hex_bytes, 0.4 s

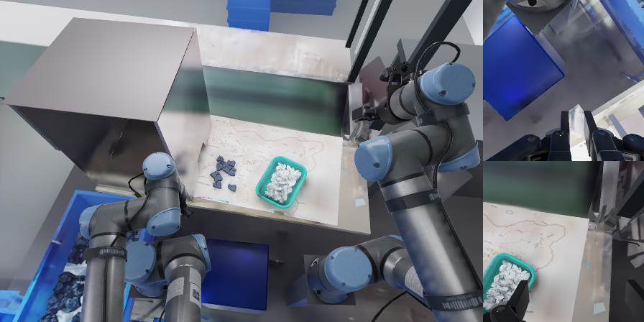R 379 602 511, 3 88 48, 100 -1 -4, 88. L -208 874 337, 0 100 0, -72 0 69, 15. Camera 1035, 0 85 52, 100 0 0

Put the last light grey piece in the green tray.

8008008008008008000007B24657FF7FD7FFC7FFFD
